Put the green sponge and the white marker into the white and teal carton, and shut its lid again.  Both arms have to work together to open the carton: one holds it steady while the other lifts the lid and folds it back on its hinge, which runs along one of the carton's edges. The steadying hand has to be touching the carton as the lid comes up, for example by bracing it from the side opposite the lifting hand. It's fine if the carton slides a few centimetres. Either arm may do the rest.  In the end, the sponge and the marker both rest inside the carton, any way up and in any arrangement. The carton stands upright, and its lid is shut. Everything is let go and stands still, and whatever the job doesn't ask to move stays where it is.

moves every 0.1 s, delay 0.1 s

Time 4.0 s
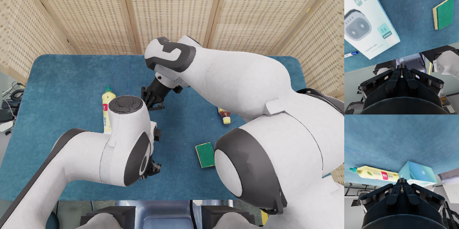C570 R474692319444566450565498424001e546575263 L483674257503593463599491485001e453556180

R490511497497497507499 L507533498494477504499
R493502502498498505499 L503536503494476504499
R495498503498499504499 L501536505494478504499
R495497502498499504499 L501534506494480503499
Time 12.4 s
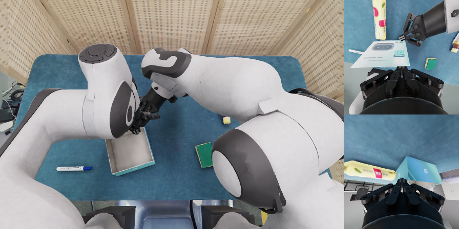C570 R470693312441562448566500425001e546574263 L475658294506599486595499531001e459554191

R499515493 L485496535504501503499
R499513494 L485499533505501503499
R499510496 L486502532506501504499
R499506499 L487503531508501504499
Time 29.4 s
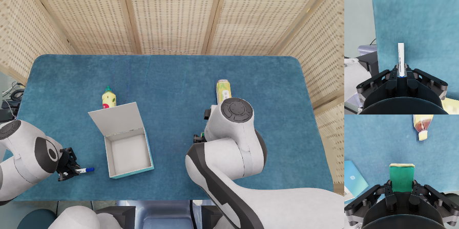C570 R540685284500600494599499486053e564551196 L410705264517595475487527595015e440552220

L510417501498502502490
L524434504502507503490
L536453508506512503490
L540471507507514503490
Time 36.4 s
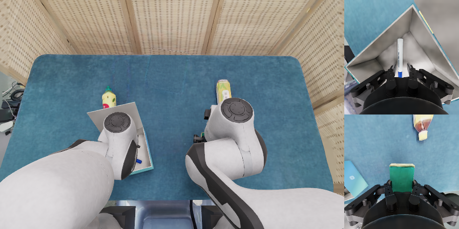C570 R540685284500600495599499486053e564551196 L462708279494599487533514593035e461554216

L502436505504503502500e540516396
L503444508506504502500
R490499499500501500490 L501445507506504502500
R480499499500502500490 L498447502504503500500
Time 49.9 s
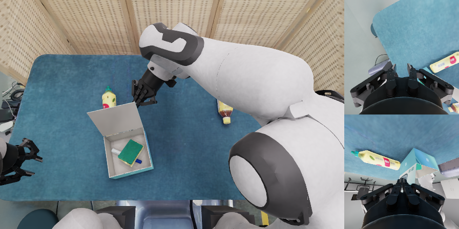C570 R468673319442563449565499424001e551570260 L395665264506600493536505593035e472559191

R495490494500502503499
R495489494500502503499
R495489494500502503499
R496491494500502503499
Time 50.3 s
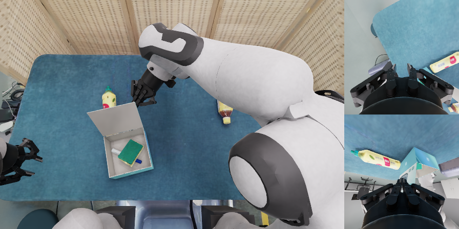C570 R467672319440562449564499423001e551569259 L395665264506600493536505593035e472559191

R498493495
R500496497
R502499499
R502501501
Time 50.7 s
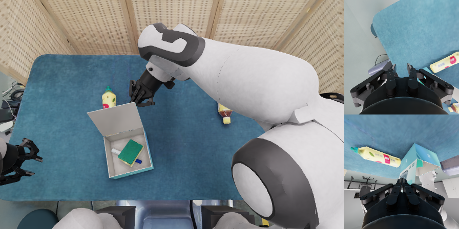C570 R466670317439562450563500423001e551568257 L395665264506600493536505593035e472559191

R501502502
R500502501
R498501501
R498501501
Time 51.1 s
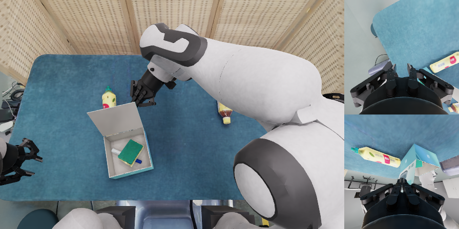C570 R467670317439562450563500423001e551568257 L395665264506600493536505593035e472559191

R498501501
R499501501
R499501502
R499501502
R499501502
R499501502
R499501502
R499501502
R499500502
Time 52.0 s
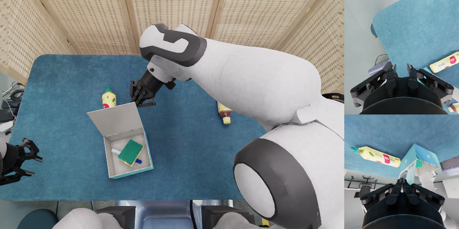C570 R467670317439562450564500423001e551568257 L395665264506600493536505593035e472559191

R499500502
hold
hold
hold
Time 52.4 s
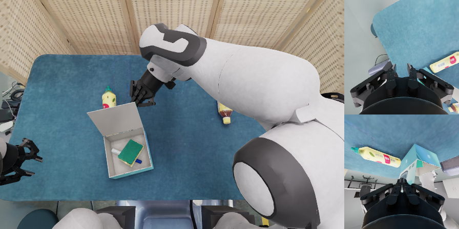C570 R467670318439561450564501423001e551568258 L395665264506600493536505593035e472559191

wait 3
R503495488
R506490477
R509485464
R514480452
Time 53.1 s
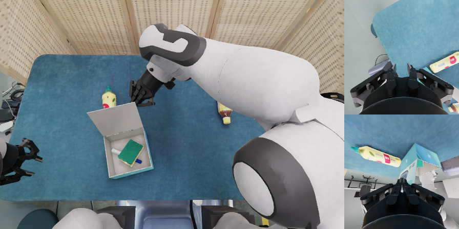C570 R466670316439561450564501423001e552567256 L395665264506600493536505593035e472559191

R515481455
R518484451
R520488447
R520492450
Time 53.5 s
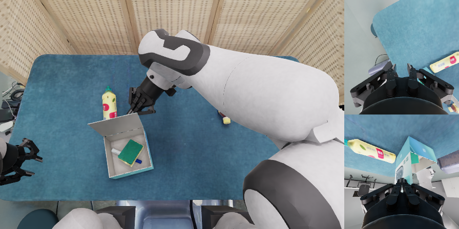C570 R468666304439560449564500424001e553561247 L395665264506600493536505593035e472559191

R520500447
R519506446
R516508455
R515517457502502498499
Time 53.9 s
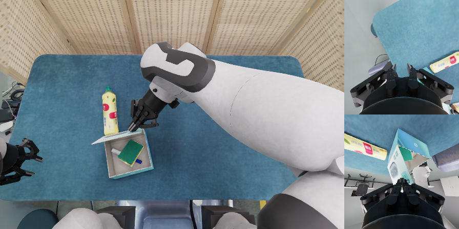C570 R471666293439559448565500424001e553558240 L395665264506600493536505593035e472559191

R515524458503502498499
R513523464503502498499
R512529465502501498499
R511533467
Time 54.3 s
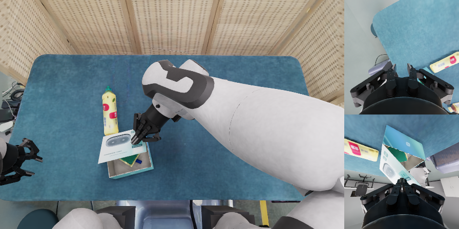C570 R472673284439560448565500424001e553556237 L395665264506600493536505593035e472559191

R509535472
R508535476
R506532482
R505530487
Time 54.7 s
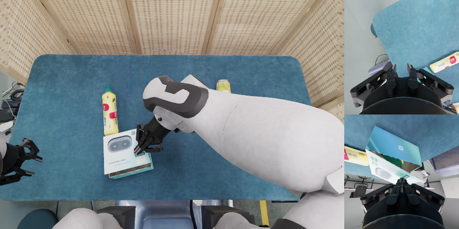C570 R474683277439561449564500424001e552557239 L395665264506600492536505593035e472559191

R504525490
R503521492
R503517493
R503515494
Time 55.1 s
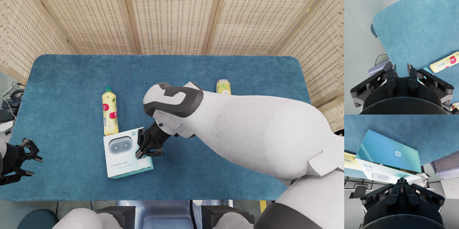C570 R474688276439561449564500423001e551559242 L395665264506600492536505593035e472559191

R503513494
R503512495
R503511495
R503511495
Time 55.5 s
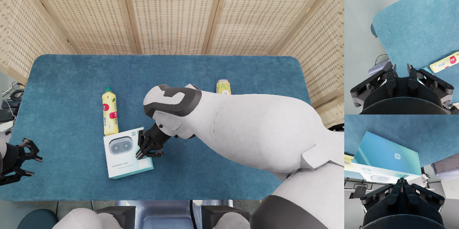C570 R474689276439561449564500423001e551559242 L395665264506600492536505593035e472559191

R503511495
R503511495
R506499498
R509486500
R516469505501501499540
R522453510501501499540
R532444515500501498540
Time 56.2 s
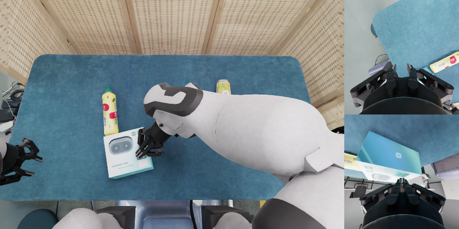C570 R475685278438560450564502423013e553558240 L395665264506600492536505593035e472559191

R540443519500500497540
R545447520500500497540
R547452521499500497540
R536467512498500497540
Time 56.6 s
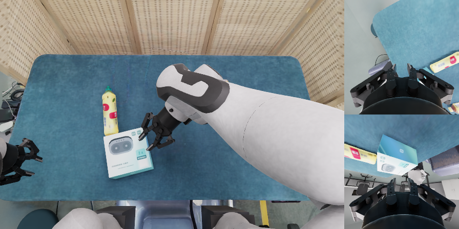C570 R485668288437560452563504423050e556554232 L395665264506600492536505593035e472559191

R524481503498500496539
R513492494498499496531
R508498489498498496522
R507498489498498496514
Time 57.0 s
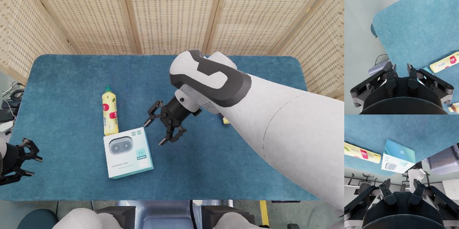C570 R488665290437561452563504422082e558553230 L395665264506600492536505593035e472559191

R507498489498499496506
R506498491498499497500
R505498494
R504499495
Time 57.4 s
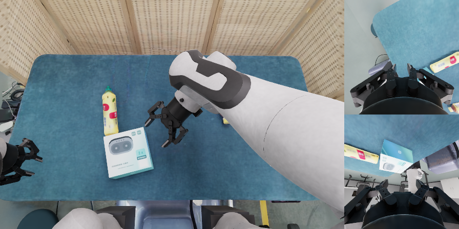C570 R490665288439561450564501423085e558553229 L395665264506600492536505593035e472559191

R503500497
R502500498
hold
hold
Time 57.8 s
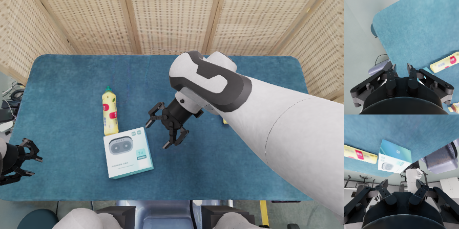C570 R490664287439562450564500423085e558553228 L395665264506600492536505593035e472559191

hold
hold
hold
hold
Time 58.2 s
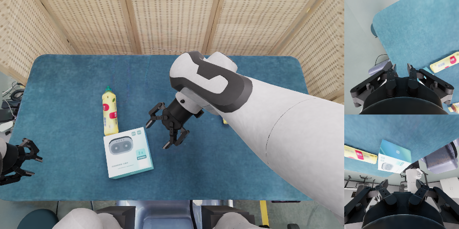C570 R490665287439562450564500423085e558553228 L395665264506600492536505593035e472559191

hold
hold
hold
hold
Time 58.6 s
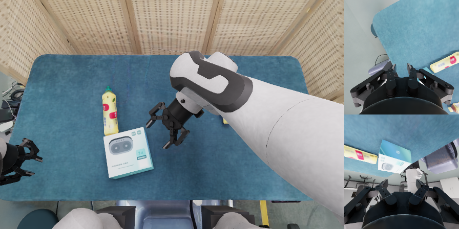C570 R490665287439562450564500423085e558553228 L395665264506600492536505593035e472559191

hold
hold
hold
hold
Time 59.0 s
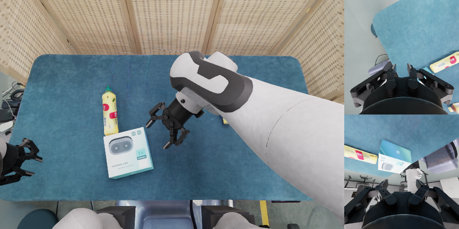C570 R490665287439562450564500423085e558553228 L395665264506600492536505593035e472559191

done
